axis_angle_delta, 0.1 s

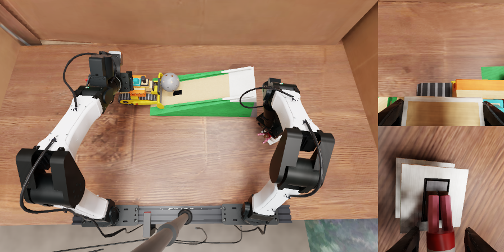R 290 -357 66, -23 -31 -92, -79 -50 36, 35. L 490 216 155, 70 -2 -71, -3 -100 0, 63. Camera 53 -33 850, 33 0 -95, -1 -100 0

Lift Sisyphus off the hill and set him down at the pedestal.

right position: 0.8 0.0 1.1; rotation: -0.32 -0.95 0.01 1.5; gripper: 3.6
left position: 0.0 0.0 0.0; rotation: -0.78 -0.59 0.20 0.1; gripper: 2.2
